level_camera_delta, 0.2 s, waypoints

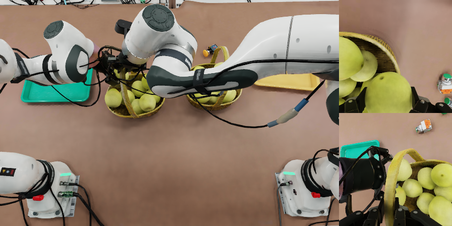R -180 660 415, -44 88 18, 90 44 6, 21. L -233 803 481, 30 95 12, -22 -6 97, 70. Camera 938, -1 94 35, 100 1 0

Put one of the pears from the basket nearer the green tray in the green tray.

R502507498500500499480 L453501503501507500460
